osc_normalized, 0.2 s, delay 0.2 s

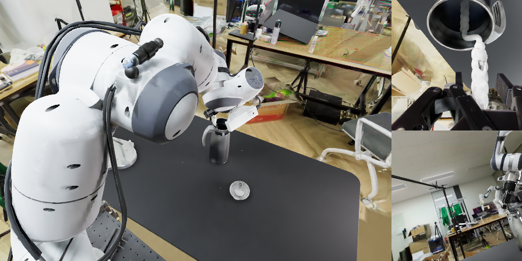R 676 100 286, 26 53 -81, -94 33 -9, 44. Camera 41 -272 901, 58 42 -70, 59 -81 0

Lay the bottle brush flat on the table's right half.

[0.000, -0.003, -0.001, 0.005, 0.005, 0.004, -0.04]
